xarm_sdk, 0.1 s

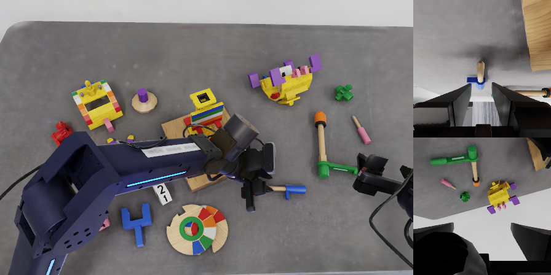R 236 -311 232, 82 1 -57, 15 96 23, 82. L 281 -157 36, -1 -71 -71, 100 -2 0, 27. Camera 8 -2 700, 51 -2 -86, 0 -100 2
right.set_servo_cartesian([235.8, -311.1, 232.4, 158.0, 52.0, 153.6])
right.set_gripper_position(797)
left.set_servo_cartesian([281.3, -157.1, 35.6, -179.7, 44.8, 89.3])
left.set_gripper_position(265)

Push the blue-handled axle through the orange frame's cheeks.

right.set_servo_cartesian([235.7, -310.9, 232.3, 158.1, 52.0, 153.6])
right.set_gripper_position(802)
left.set_servo_cartesian([282.2, -169.4, 24.8, -179.6, 44.7, 89.4])
left.set_gripper_position(252)
